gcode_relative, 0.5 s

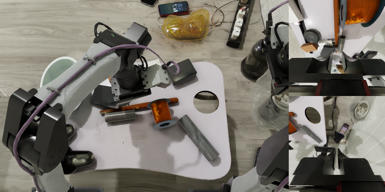R 270 -332 193, 7 1 -100, 12 -99 0, 6. L 290 64 90, -7 -13 -99, -98 -19 9, 33. Camera -8 -36 833, 38 5 -92, 1 -100 -5

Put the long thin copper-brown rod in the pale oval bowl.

T2 G91 G1 X0.9 Y-0.5 Z-0.1 A-0.1 B-0.1 C0.2 S32.0
